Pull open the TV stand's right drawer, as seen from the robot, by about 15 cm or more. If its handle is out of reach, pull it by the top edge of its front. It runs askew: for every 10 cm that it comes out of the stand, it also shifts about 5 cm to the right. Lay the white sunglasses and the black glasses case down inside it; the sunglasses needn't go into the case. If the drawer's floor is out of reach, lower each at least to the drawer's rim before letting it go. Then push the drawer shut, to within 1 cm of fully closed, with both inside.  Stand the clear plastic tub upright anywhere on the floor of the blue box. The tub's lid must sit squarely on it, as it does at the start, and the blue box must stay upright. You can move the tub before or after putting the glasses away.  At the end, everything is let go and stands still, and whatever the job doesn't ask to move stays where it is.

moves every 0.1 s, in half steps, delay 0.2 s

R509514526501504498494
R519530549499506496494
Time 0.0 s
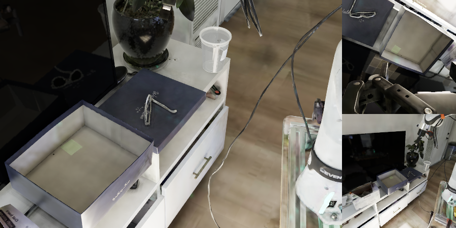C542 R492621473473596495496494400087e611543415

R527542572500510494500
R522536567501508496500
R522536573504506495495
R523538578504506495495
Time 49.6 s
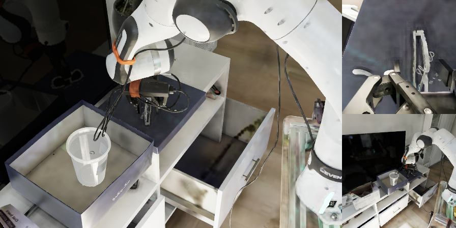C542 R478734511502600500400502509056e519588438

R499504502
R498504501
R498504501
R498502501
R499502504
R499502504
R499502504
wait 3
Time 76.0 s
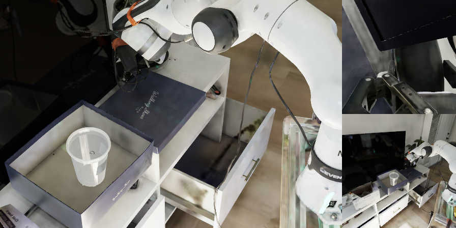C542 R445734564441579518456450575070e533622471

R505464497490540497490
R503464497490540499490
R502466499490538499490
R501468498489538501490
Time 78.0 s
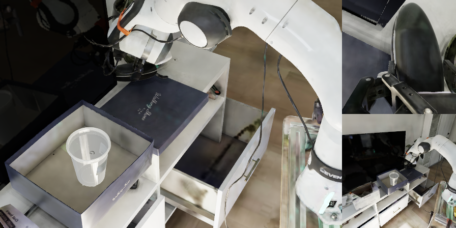C542 R464728560467589531514472595070e524605458

R525446478484496506490
R514452481488494505490
R504456485490494505490
R499460489492494506490
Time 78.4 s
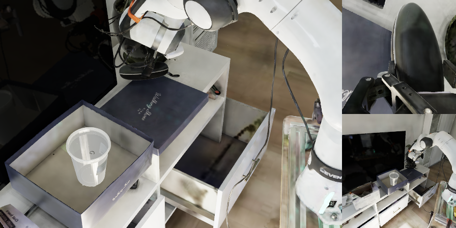C542 R473724557468591524516480597070e527596459

R495462494494494507490
R492462498494494507490
R491462502494496507490
R489460503494496507490
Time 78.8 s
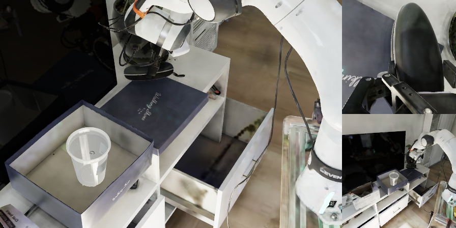C542 R478723554468592521515483597070e529592458

R486462504496496507490
R481464507498496506490
R479466508498496506490
R476468512498496506490
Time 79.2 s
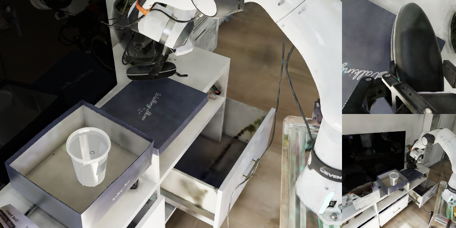C542 R480722553468593519515485598070e530589458

R474470511498496506490
R473470513498496506490
R473470513498496506490
R473470513498496506490
R473470513498496506490
R473470513498496506490
R475472514500496506490
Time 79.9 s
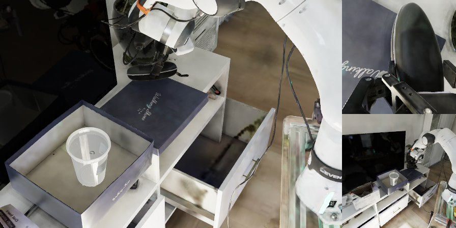C542 R480721552468593519514485598069e530589458

R482480513
R489492509
R494502507
R496504507
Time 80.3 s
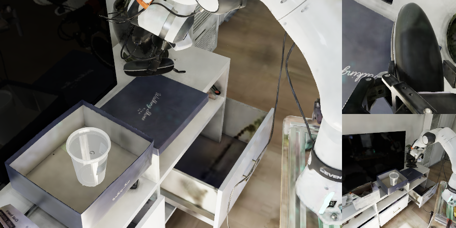C542 R478717553465592518513486598069e531587458

R496504507
R494504507
R494504507
R494504507
R494504507
R494504507
R496506505
R496506505
R499508504
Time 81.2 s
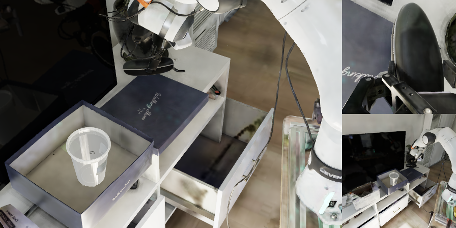C542 R477717553464592518513486598069e531587458

R499508504
R499508502
R525508486501494490490
R550506471503488482490
R576504455505484476490
R572498454504486480490
R576488447506486479490
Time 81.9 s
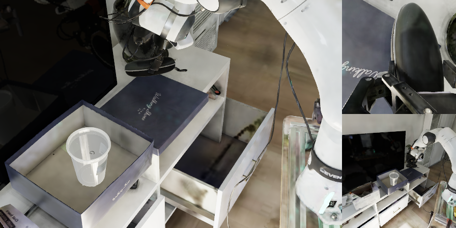C542 R480718553467593517509485598069e531586458

R581482443509484478490
R591478437510482474490
R577480443509486478490
R579478442509486478490
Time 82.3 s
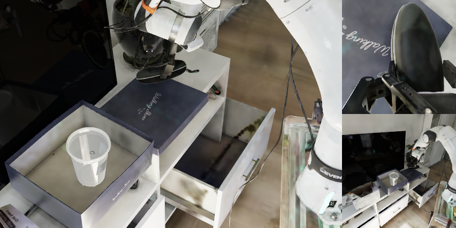C542 R490719547476596516499483599069e531583455

R583478443509484478490
R593478440509482476490
R580478448508484479490
R580478448508484479490
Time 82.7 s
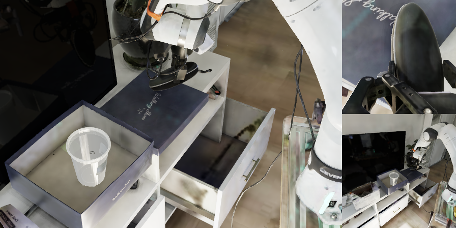C542 R501718540485597517488481597069e531578450

R582476447509482478490
R590476443509482476490
R575476451510484480490
R575476449510484480490
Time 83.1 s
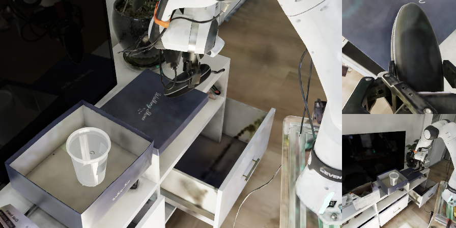C542 R512718534494598518477481596069e532573446

R579476450511482478490
R589476447511480476490
R571478456509484482490
R573486457508480481490
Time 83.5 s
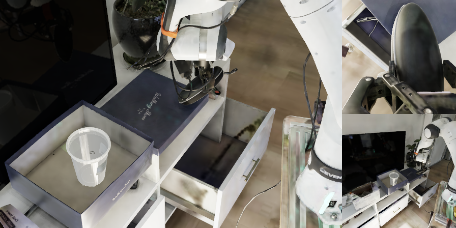C542 R523718527503598521467482593069e532571442

R576492460508476479490
R585498460509474478490
R581518465511472476490
R573536471511470478490
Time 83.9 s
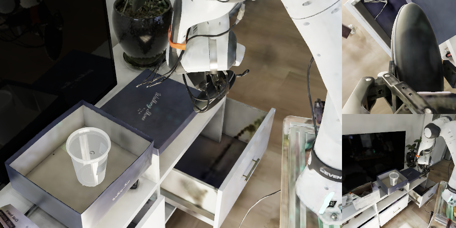C542 R534719521512597523456484589069e531570439

R566552480509468478490
R557570498508470481490
R546580513504472485490
R534588525503474488490
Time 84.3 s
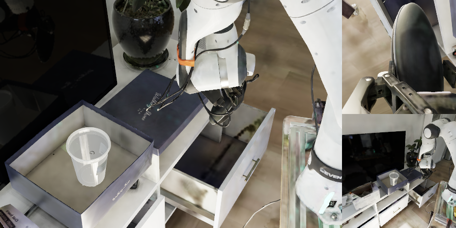C542 R544725515518595527442488581069e531572442

R521570529505482491490
R510574536506482493490
R500578537506482495490
R495588538505480497490
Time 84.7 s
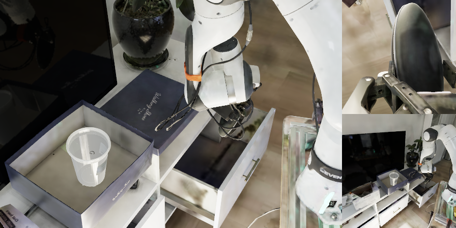C542 R550737515521594528433493574069e531581454

R498576535505484497490
R501580538505484497490
R499584539503484497490
R496590541503482497490e496598536
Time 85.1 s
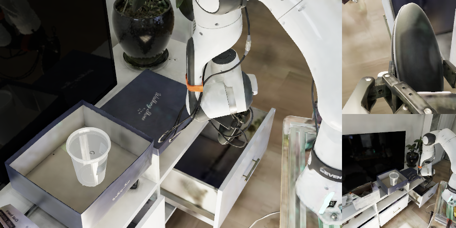C542 R549748518519594529427494568069e531592461

R496576536505484497490
R498580535505486497490
R500584537505486497490
R496592541505486497490
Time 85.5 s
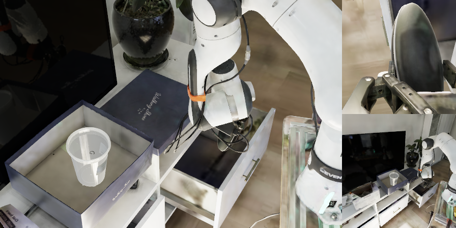C542 R549760521518594528421497562069e532603467

R498578535506488500490
R501582538504486499490
R500586542502482501490
R499590546499478502490
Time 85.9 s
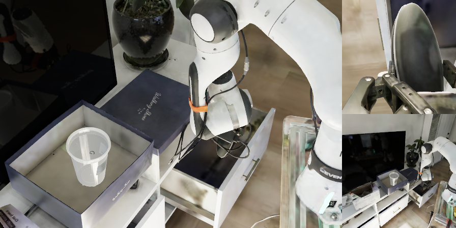C542 R548771524518594528418499557069e532614470

R499596548494474505490
R499602548492470506490
R499594546490472507490
R498594549487470509490
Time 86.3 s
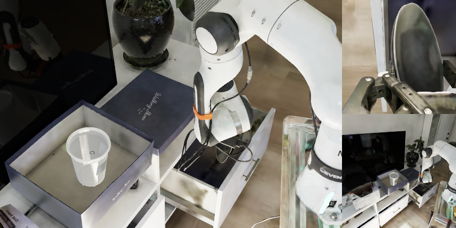C542 R548783529514595527412500547069e537625474

R497590547487470509490
R493584544486470511490
R492562533491478508490
R490556526494482507490
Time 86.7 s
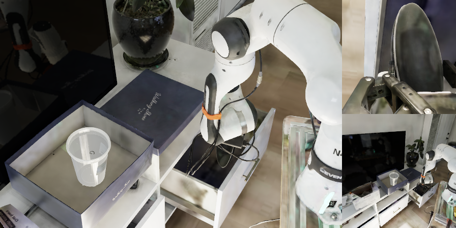C542 R549795535508598521406500534069e548635480

R488550519494482507490
R485548514494482507490
R488544513494486505490
R492540512496488505490
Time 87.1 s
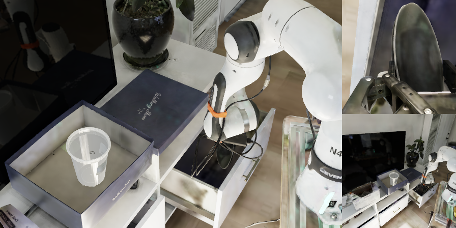C542 R549802539503599517403499525069e557641483

R493536510497490503490
R491534508496490505490
R492534506497490503490
R492532506496490505490
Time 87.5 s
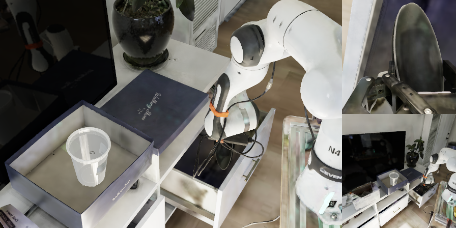C542 R549806541501599514402498520069e561646484

R493528502497492503490
R494522500499494504490
R493518496
R492516493
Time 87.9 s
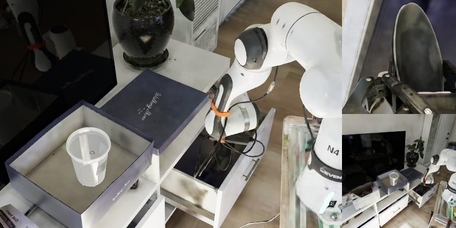C542 R549808543499599512401497516069e564648484

R492514491
R492512491
R493512494
R493512494
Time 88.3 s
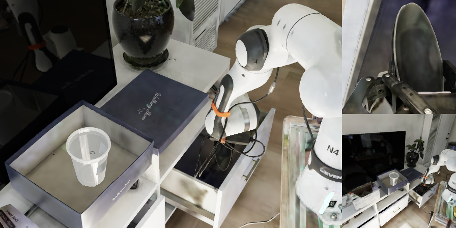C542 R549809543498599512401496516069e565650484

R494512492
R494512492
R495512490
R494512492
R494512492
R494512492
R495512490
R495512490500498500518
R496510493500498500518
R495508494500498500518
R495506496500498500512
R495508494
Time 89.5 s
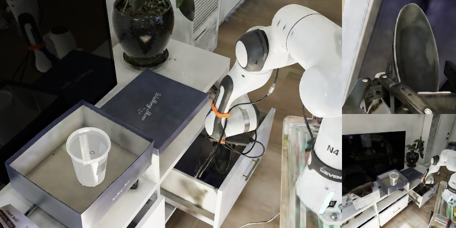C542 R549810543498599512401496516079e565650483

R495508494
R496508493
R496508493
R496508493
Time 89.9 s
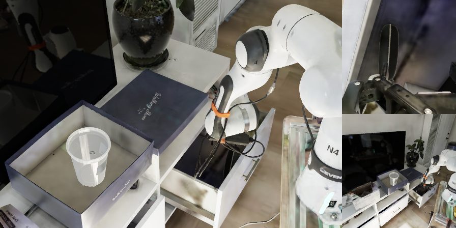C542 R549809543498599512401496516087e565650483

R496508493
R496508493
R495508494
R497458495
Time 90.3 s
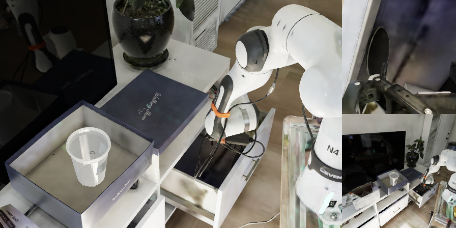C542 R549810543498599512401496515087e565650483

R499410498
R517382470496506491482
R535368437491514481482
R552390409487520473460
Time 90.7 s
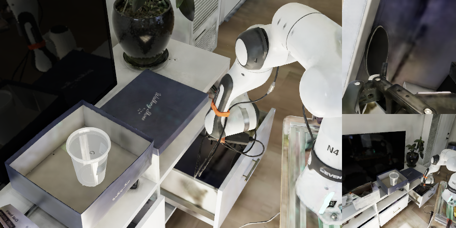C542 R548807543498599512401496515085e564647484

R562416393485526466469
R565440392487526467478
R568452397487528465462
R568456401489528466471
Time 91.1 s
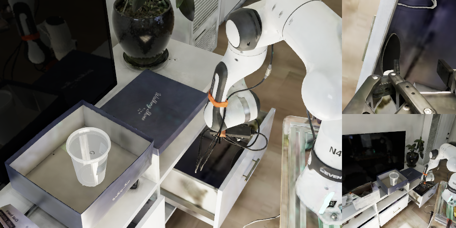C542 R552796534508599506402507519053e555633485

R567458413491528468478
R562476422492528469468
R559496428492526471477
R551506440495524474481
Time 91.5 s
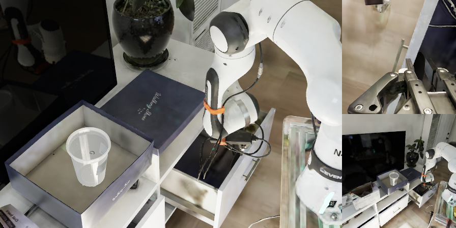C542 R560794519524597497407524527021e545629479

R531536465503518484487
R514560487509514492495
R503570503511512497500
R471554514519512508500
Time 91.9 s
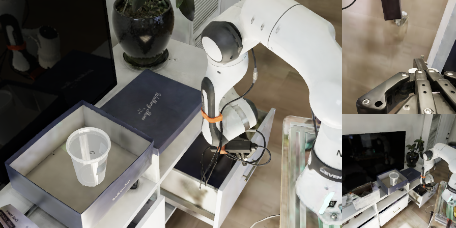C542 R565797509533594490412535532000e540632475

R440534520528514517500
R436514519528514517500
R417502520531514522500
R396496522536512527500
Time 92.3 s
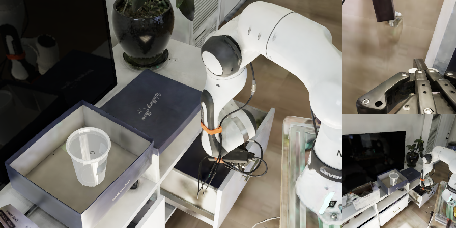C542 R562806508530595494412531536000e539639474

R402494521533512524500
R396492522531510528500
R394492519531510530500
R413490518528510527500
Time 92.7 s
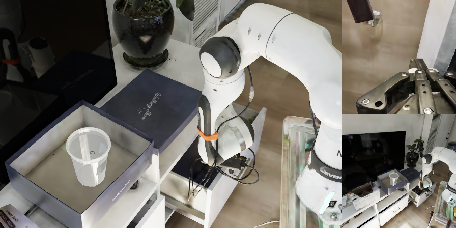C542 R552807509520598504410517541000e539641473

R411492520522506531500
R408492521518502537500
R424492524516502532500
R419492528510494536500
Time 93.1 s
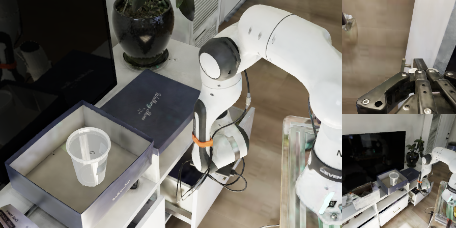C542 R538807509507599514409500542000e539643472

R412492531507486542500
R406490531505484541500
R409490534505486539500
R426490533508492529500
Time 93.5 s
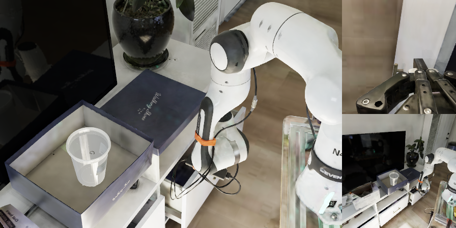C542 R527808508490598515409485538000e548645478

R434490533509496519500
R442490527509498511500
R446492522508500507500
R457492519507500504500
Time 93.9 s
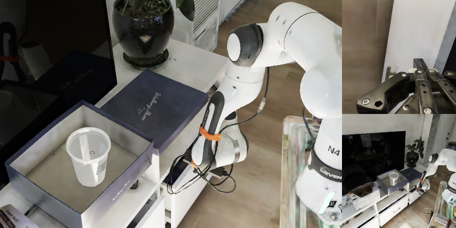C542 R518807510477596513410473534000e558648482

R461492518508502502500
R466492517506502502500
R468492518506504502500
R468492518504504501500
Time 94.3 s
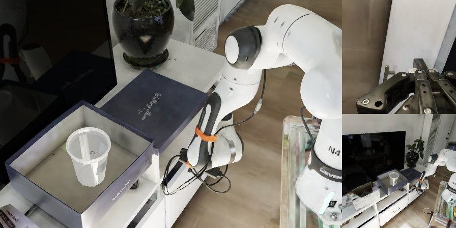C542 R514807511475596514410471532000e557649481

R468492518504506501500
R468492516504506501500
R474492517504506501500
R477492516504506501500
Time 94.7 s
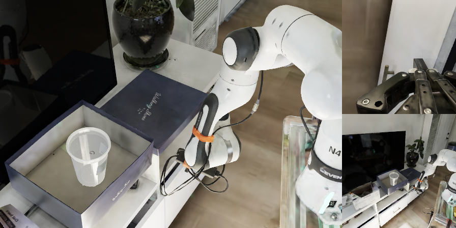C542 R511807511475596514409471531000e556649480

R477492516504506501500
R477492516504506501500
R477492516504506501500
R477492516506506502500
R477492516506506502500
R477492516506506502500
R477492516506504502500
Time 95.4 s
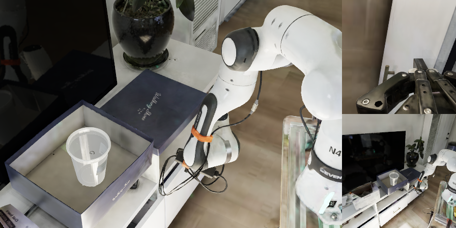C542 R511808511475596514409472531000e555649480

R477492516506504502500
R477492516506504502500
R477492516506504502500
R478492517506504502500
R501484502504506501514
R527476487504506501500
R542470479504506501500
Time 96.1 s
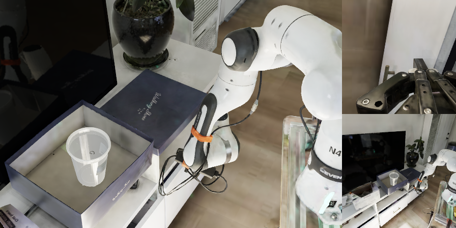C542 R511808511475596514409472532001e555649480

R558440471499514498531
R577416464490522491527
R587390465482530484540
R592370469476536481540
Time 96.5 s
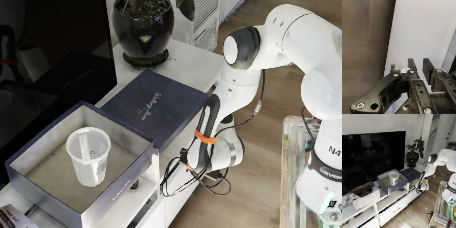C542 R515806509475596516411471534021e556647481

R572390473482528482540
R555418475485520487540
R541448474490514491536
R536470477494510492528
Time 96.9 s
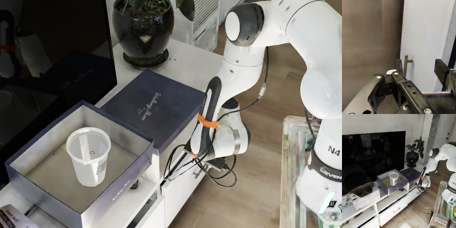C542 R523794507481598511414478546055e556634485

R532480482496510493520
R529484488498508493511
R525482493498508493500
R523482494498508493500
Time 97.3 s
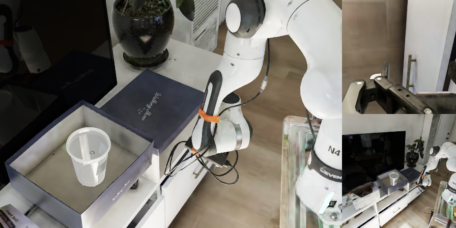C542 R525791505483598509414481547085e556629486

R523482494498508493500
R523482494498508493500
R523482494498508493500
R523482494500508494500
R518482495499506496500
R511486497
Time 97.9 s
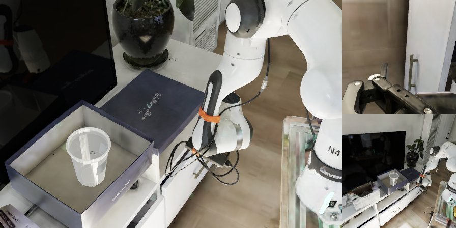C542 R526791505484598509415482549087e556628485

R507490498
R507492498
R507494498
R507494498
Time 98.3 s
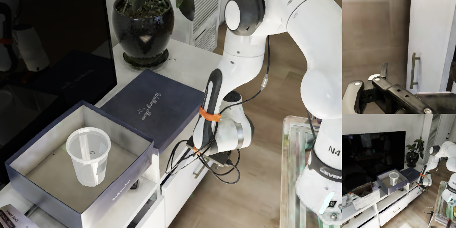C542 R527790504485598509415482550087e556627485

R507494498
R504494499
R504496499
R502496501
hold
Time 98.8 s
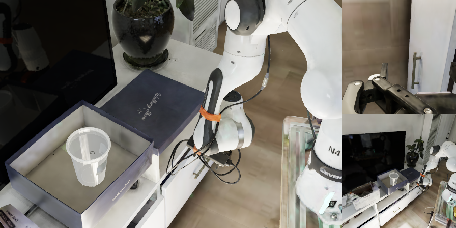C542 R528789504485599509415483550087e556626485

hold
hold
hold
hold
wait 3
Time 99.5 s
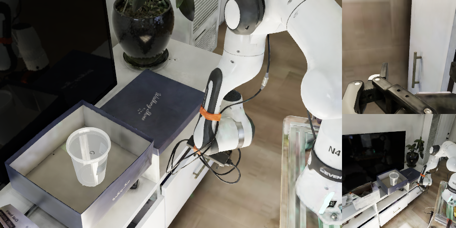C542 R528789504486599509415483550087e555626485

hold
hold
hold
hold
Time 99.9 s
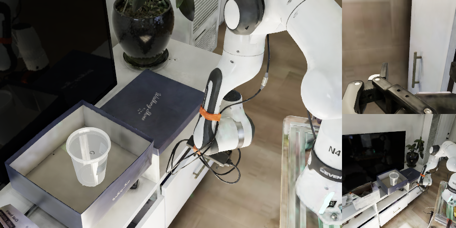C542 R528789504486599509415483550087e555626485

hold
hold
hold
hold
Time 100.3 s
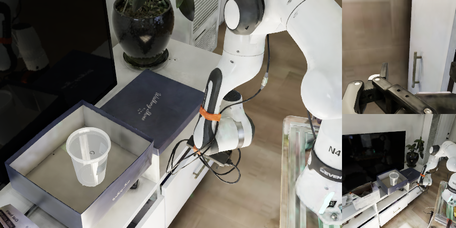C542 R528789504486599509415483550087e555626485

done
